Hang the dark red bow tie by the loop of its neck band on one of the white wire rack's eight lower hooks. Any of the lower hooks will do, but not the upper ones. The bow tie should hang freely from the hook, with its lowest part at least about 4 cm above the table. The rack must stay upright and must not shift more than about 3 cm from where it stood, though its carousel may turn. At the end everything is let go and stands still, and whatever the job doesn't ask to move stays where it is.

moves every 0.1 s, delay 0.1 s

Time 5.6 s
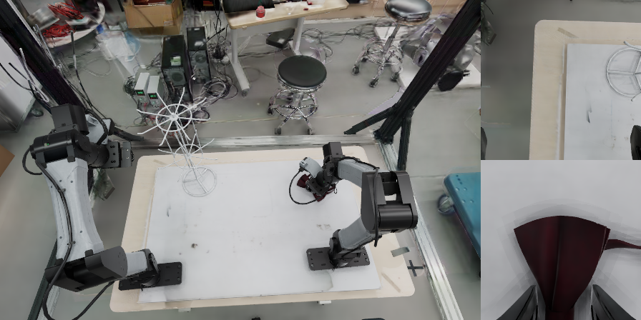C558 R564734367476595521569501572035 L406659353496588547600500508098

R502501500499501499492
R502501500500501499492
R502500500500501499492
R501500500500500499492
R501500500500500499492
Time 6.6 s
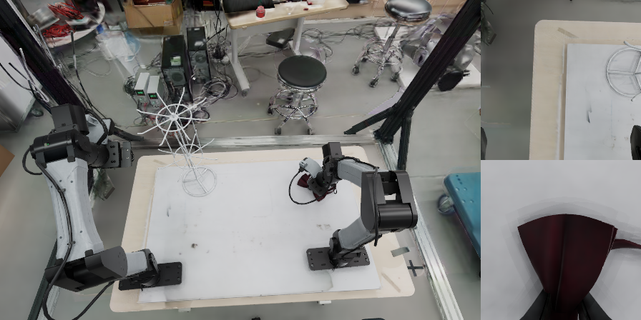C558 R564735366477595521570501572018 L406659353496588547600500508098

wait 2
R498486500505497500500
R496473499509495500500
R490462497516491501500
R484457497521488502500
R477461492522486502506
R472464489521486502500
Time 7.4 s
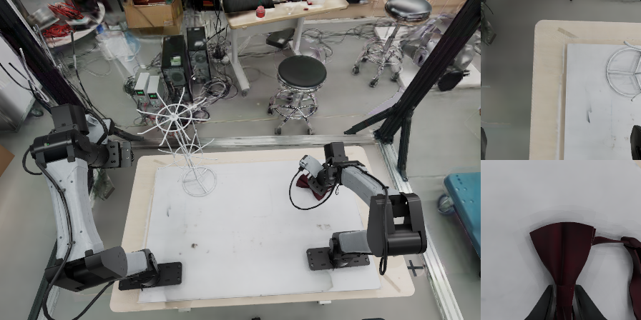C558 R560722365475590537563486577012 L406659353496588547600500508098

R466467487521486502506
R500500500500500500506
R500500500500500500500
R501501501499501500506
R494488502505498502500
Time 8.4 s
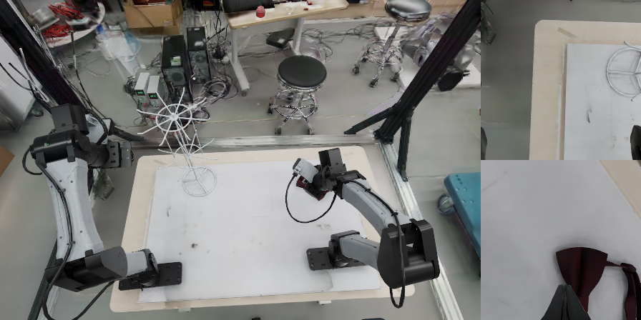C558 R555717363471585543555478580000 L406659353496588547600500508098

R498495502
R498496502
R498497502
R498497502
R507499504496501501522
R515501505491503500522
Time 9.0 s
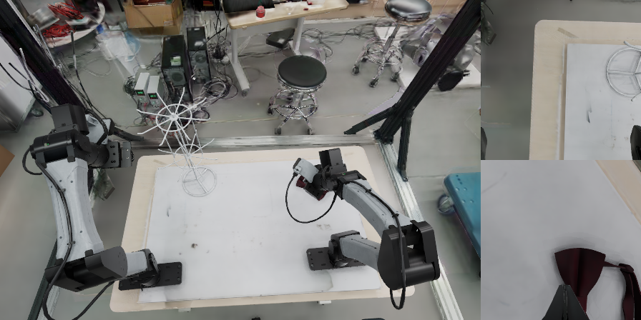C558 R555717362471585543555478580010 L406659353496588547600500508098

R514501506492503500512
R513502507492502500524
R513502505491502500523
R514503506490503500510
R512502505492502500500
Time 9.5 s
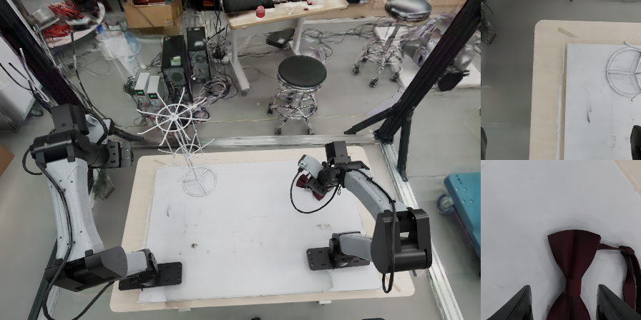C558 R561718364473591532559489580044 L406659353496588547600500508098

R509502505494502500500
R509502504494502500500
R509503504493502500500
R510504504492503500500
R508503503493502501500
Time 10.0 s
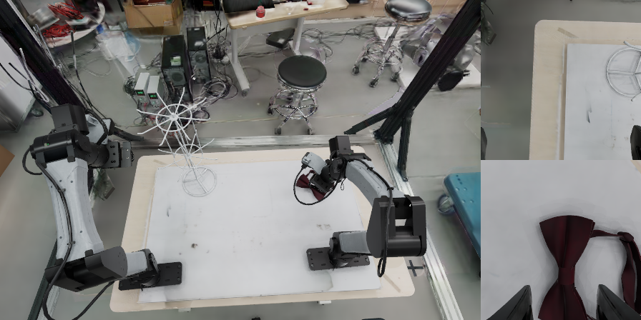C558 R564719364474593525561496579044 L406659353496588547600500508098

R505502503496502501500
R503501502
R502500502
R502500502
R502500502
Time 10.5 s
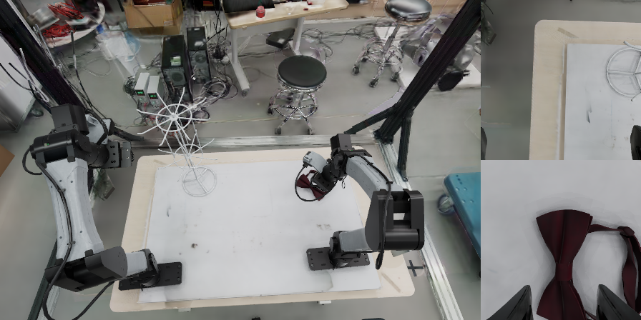C558 R565719365474594523562498578044 L406659353496588547600500508098

hold
hold
hold
hold
hold
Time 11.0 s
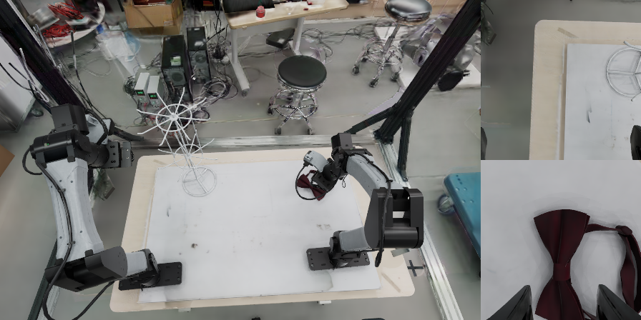C558 R565719365474594522563499578044 L406659353496588547600500508098

R502512500498501499500
R503522500496502498500
R503521499496502498500
R502524495496501498500
R501525495497501498500
R500528492496501498500
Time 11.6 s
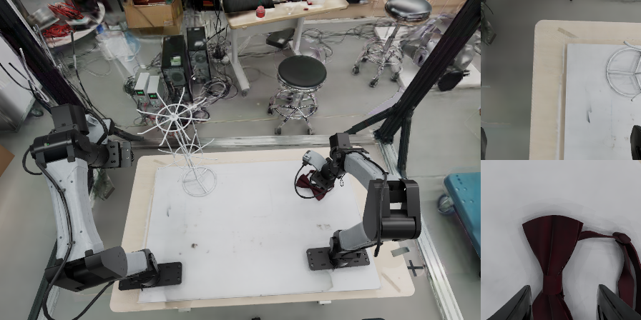C558 R565724368474594522563499578044 L406659353496588547600500508098

R499527490495502498500
R500521490496502498500
R500518490496502498500
R499518490496501498500
R498519490496501498500
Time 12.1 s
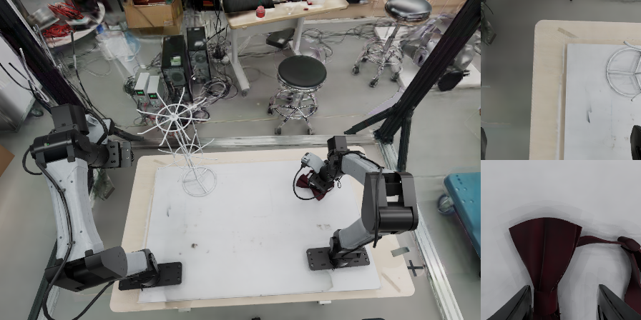C558 R565729369474594521564500577044 L406659353496588547600500508098

R497520489496501498500
R497519488496501498500
R498517488496501497500
R500514488496501497495
R500512488497501497495
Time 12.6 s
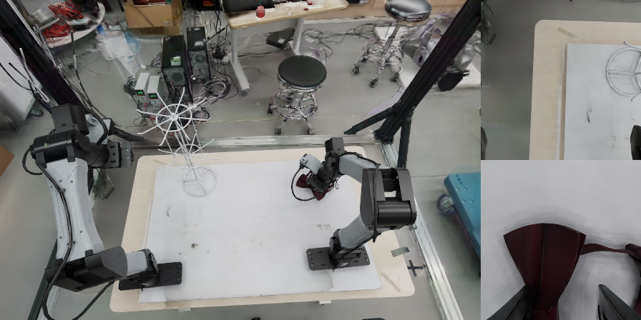C558 R564732370474594521564501577042 L406659353496588547600500508098

R501511488497501497492
R501511488497500497492
R501510489497500497492
R502508491498501498492
R501505495499501499492
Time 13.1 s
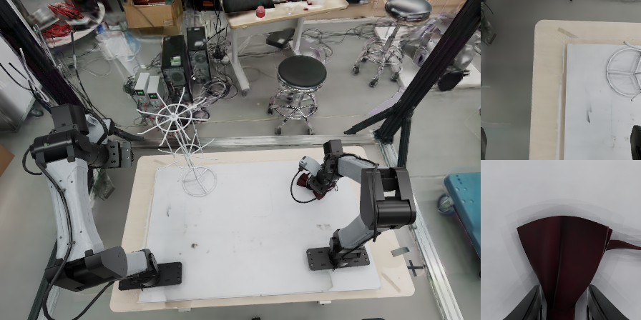C558 R564734367475595519564501577028 L406659353496588547600500508098

R500502497499500499492
R499500500500500500492
R499499500500500500492
R499499500500500501492
R500499500500500501492
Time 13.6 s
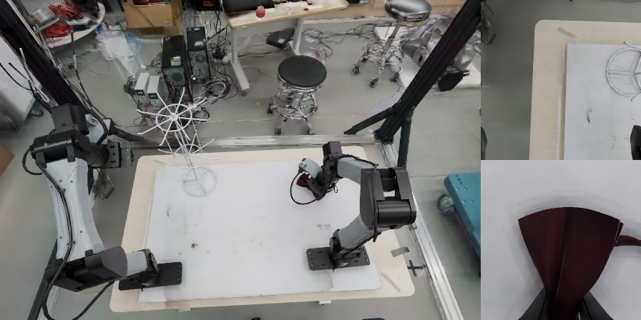C558 R564735367476595518564501577019 L406659353496588547600500508098

R500499500500500500495
R500499500500499500506
hold
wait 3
R498487500504497501500
R496474499508495501500
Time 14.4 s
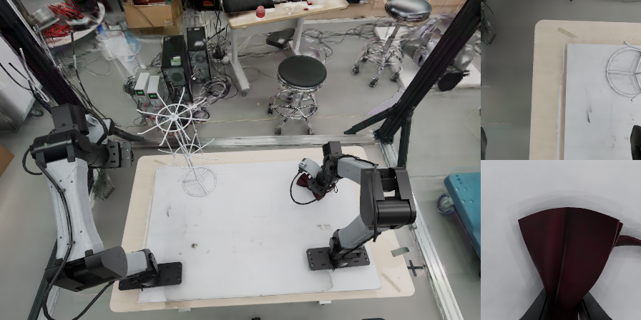C558 R564735366476595518564502577018 L406659353496588547600500508098

R490462498516492502500
R483457498521489503500
R475461492521488503500
R471466489520487503500
R466470486520488503500
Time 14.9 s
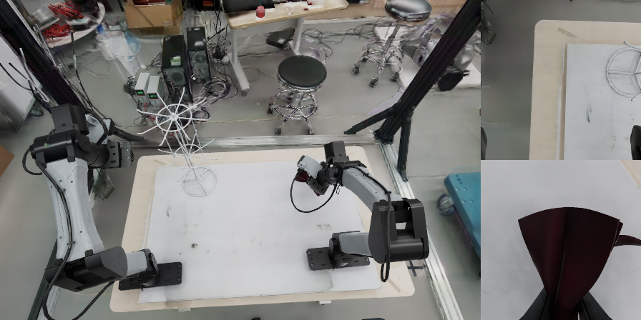C558 R559720365472589536555484582018 L406659353496588547600500508098

R464471486521489503500
R465476485519491503500
R467480486517494502500
R476487490513498501500
R476488491512500501500
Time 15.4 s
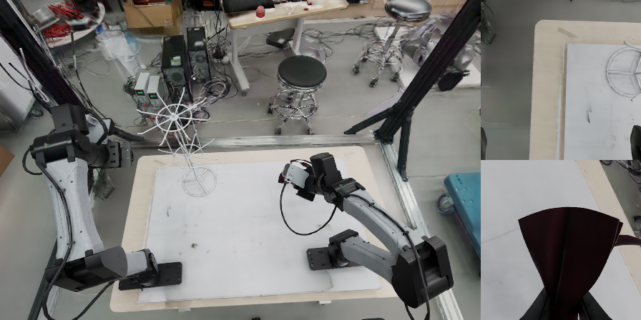C558 R540708358458574553536460584018 L406659353496588547600500508098

R475489492513500501500
R475489492513500501500
R476489493514501501500
R474489493515501502500
R474490493514501502500
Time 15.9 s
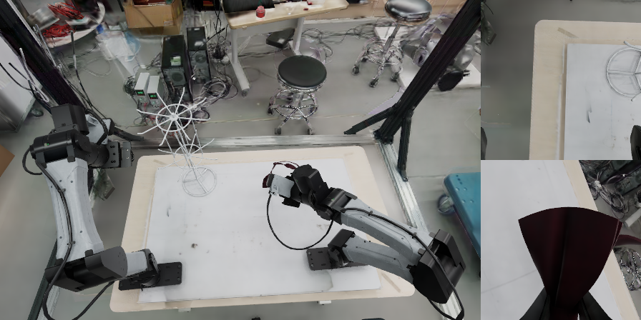C558 R524703353450562561528445579018 L406659353496588547600500508098

R474493493514501501500
R473495494514501500500
R474496494514501500500
R473496494514500500500
R472496494516499499500
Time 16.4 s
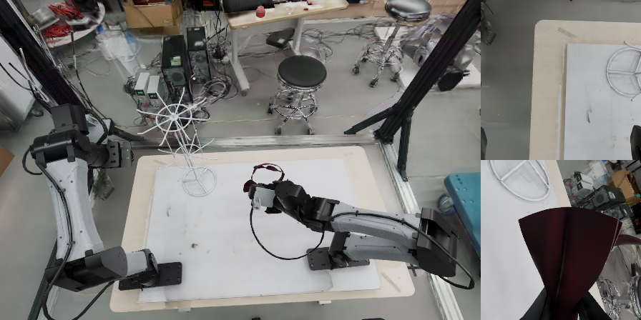C558 R508699348442547566524432569018 L406659353496588547600500508098

R473497494515499498500
R473498494516498498500
R470496495517498499500
R472496495516498499500
R470498495517497498500
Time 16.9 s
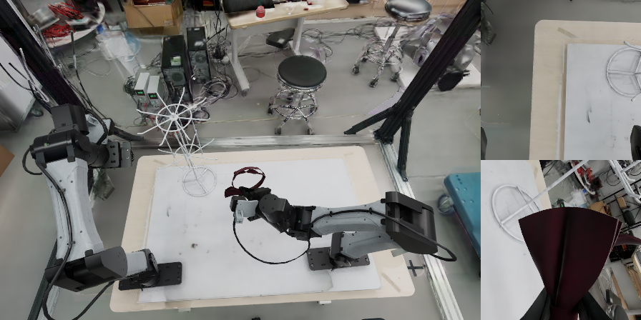C558 R493698344435533569519420557018 L406659353496588547600500508098

R466493495518496500500
R470492496516496499500
R471491497515496499500
R473486499515497502500
R474488499513497502500
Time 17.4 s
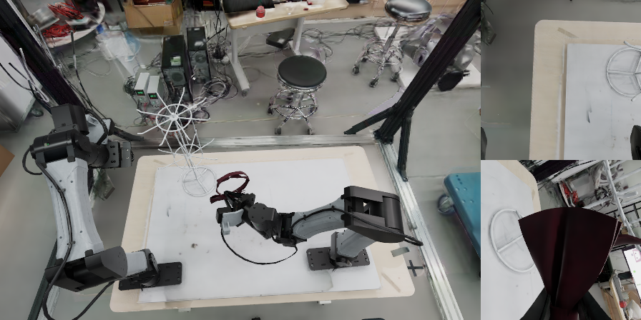C558 R481698342429520568515410541018 L406659353496588547600500508098

R478491499511498500500
R482490499509498501500
R484489499508498502500
R485489499507498503500
R484491498506497503500
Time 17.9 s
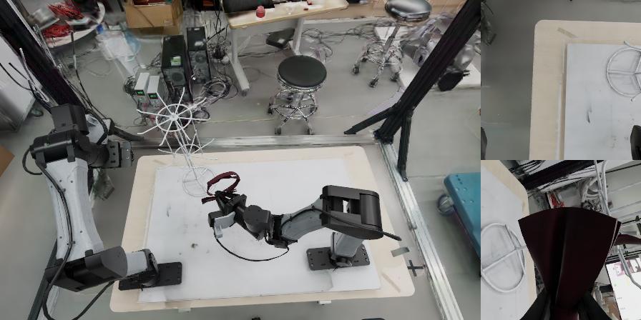C558 R475698342427513567512406531018 L406659353496588547600500508098

R484491498505497503500
R484491498505497502500
R486490498505497503500
R489490498503498503500
R491491499502499503500
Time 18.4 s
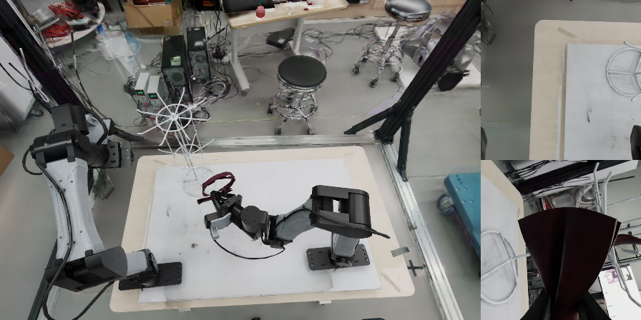C558 R472698342425510566511404527018 L406659353496588547600500508098

R493491500501499503500
R493491499501499503500
R493491499500499504500
R494491500500500504500
R495493500500500503500
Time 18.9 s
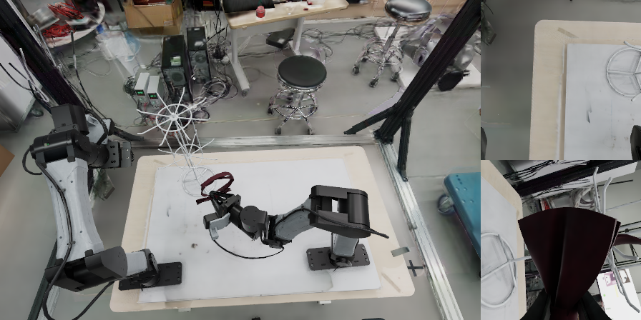C558 R471696342425508565512404525017 L406659353496588547600500508098

R497496500
R498498500
hold
hold
hold
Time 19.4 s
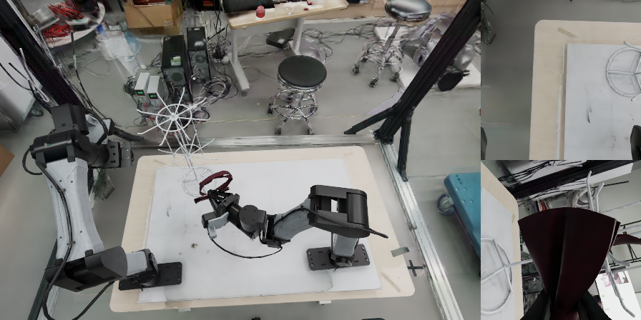C558 R470695342425507565513404525017 L406659353496588547600500508098

hold
R494497506500500501500
R487495513501499502500
R482497521502499503500
R484500526502499502500
R490504522
R492505517502499500500
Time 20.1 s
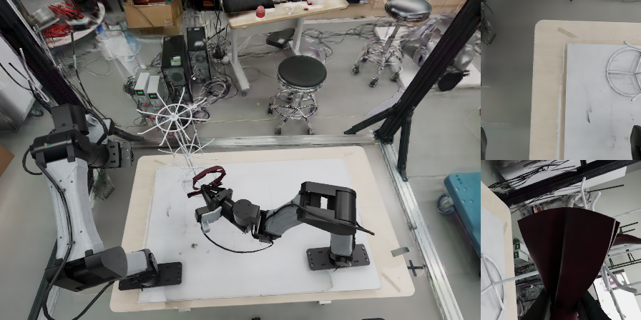C558 R464695348423504564516404525017 L406659353496588547600500508098

R492506514
R493509515502499499500
R496509515
R498505513502500500500
R499506510
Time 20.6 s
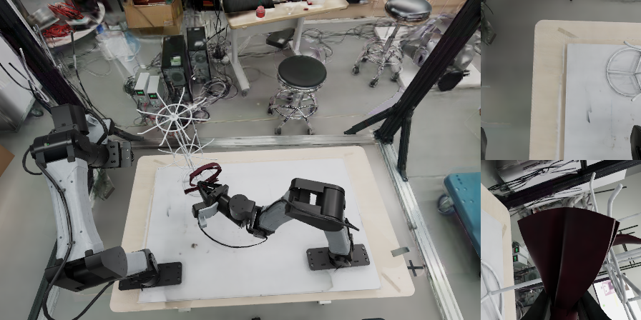C558 R461697351422502563517404524017 L406659353496588547600500508098

R500508508
R501511509
R502509509
R502506509
R503504508
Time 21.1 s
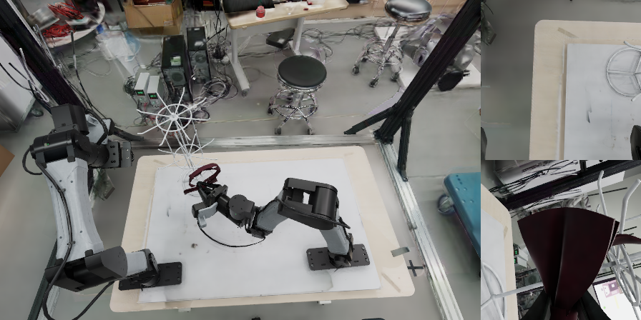C558 R460700352422501562518405524017 L406659353496588547600500508098

R503502508
R503502507
R503502508
R503502507
R502501506
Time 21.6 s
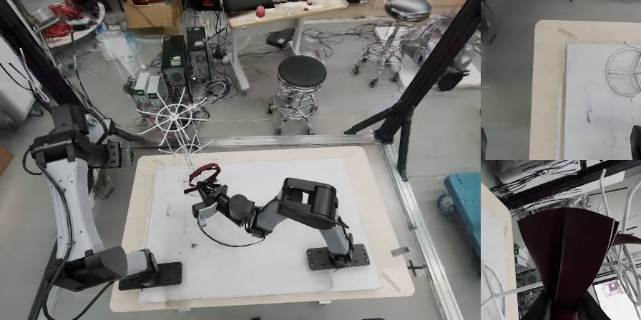C558 R460700353422501563518404523017 L406659353496588547600500508098

R501501503
hold
hold
hold
R500500500500500500531
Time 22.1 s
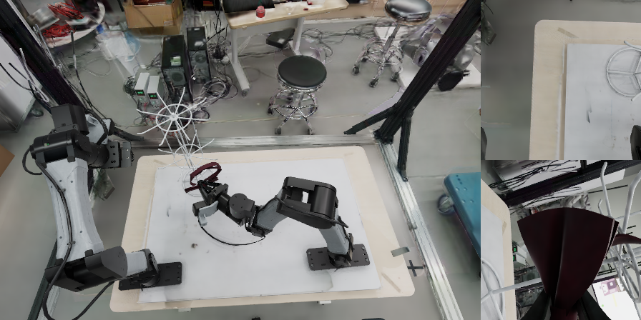C558 R460700354422501563517404523017 L406659353496588547600500508098

R500500500500500500531
R507500491499500499516
R513500482498500499500
R520501475496500498500
R523497471495500498500
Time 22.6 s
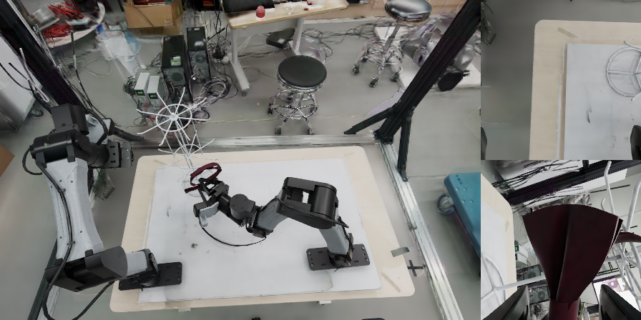C558 R462703351422504562514404524048 L406659353496588547600500508098

R521492475495501500500
R520492481496502500500
R519497484496503500500
R517498486496503500500
R516498488497502500500
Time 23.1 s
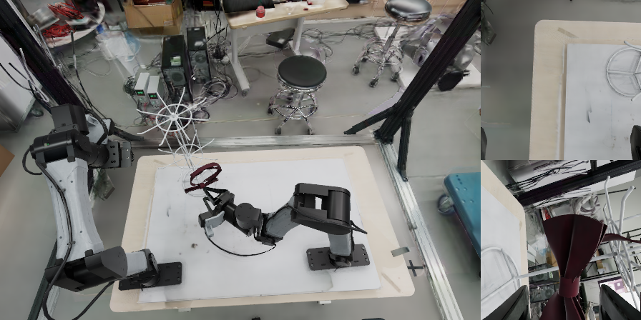C558 R466701343422508562512405527048 L406659353496588547600500508098

R515497489497502500500
R515497489497502500500
R514497488497502500500
R514498490497502500500
R513498493
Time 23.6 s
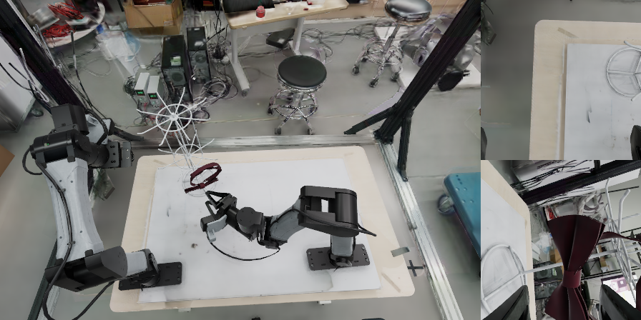C558 R468701340422510562511405529048 L406659353496588547600500508098

R512498495
R510499495
R510499495
R509499495
R509499495
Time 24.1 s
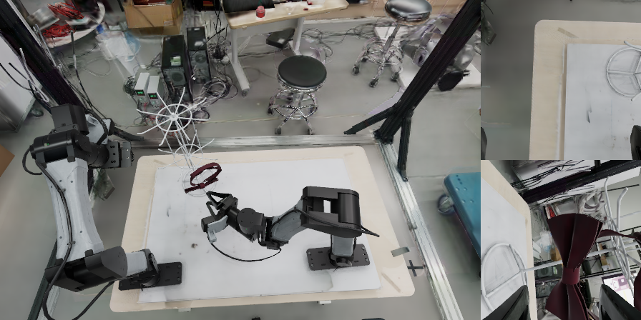C558 R469701340423511562511405530048 L406659353496588547600500508098

R507498496
R505499499
R503501500
hold
hold
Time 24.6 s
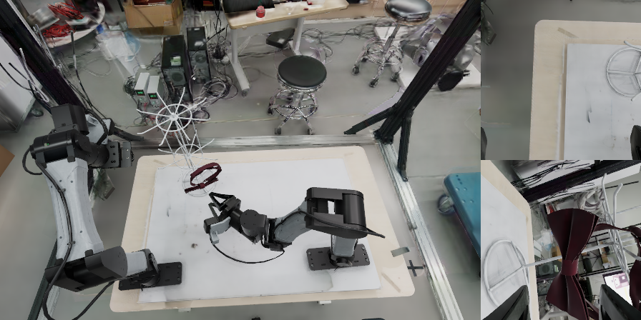C558 R471700339423511563512406531048 L406659353496588547600500508098

hold
hold
hold
hold
hold
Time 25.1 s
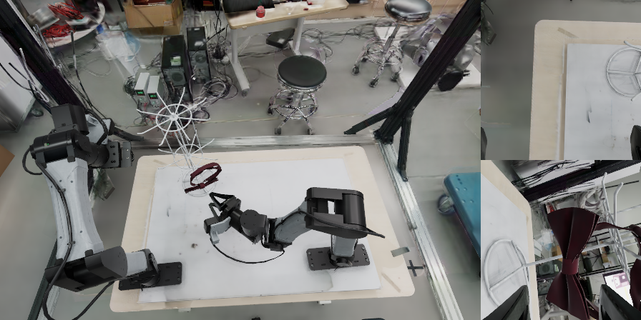C558 R471700339423511563512406531048 L406659353496588547600500508098

hold
hold
hold
hold
hold
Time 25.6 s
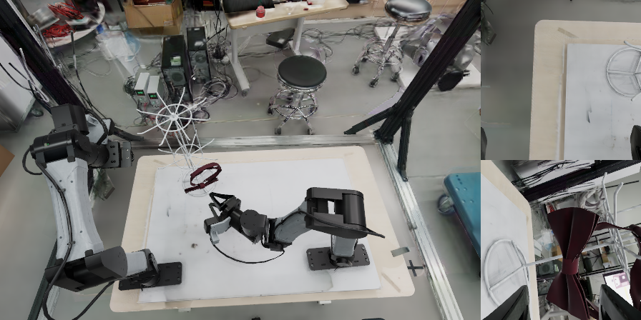C558 R471700339423511563512406531048 L406659353496588547600500508098

hold
hold
hold
hold
hold
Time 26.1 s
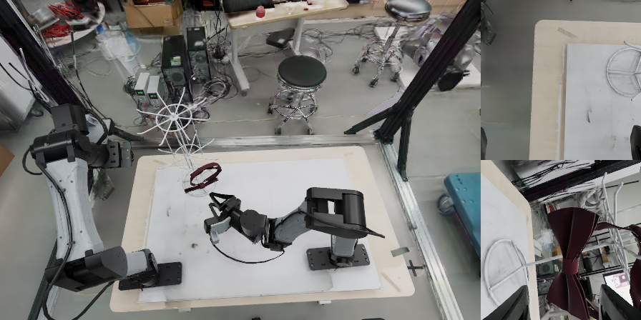C558 R471700339423511563512406531048 L406659353496588547600500508098

done
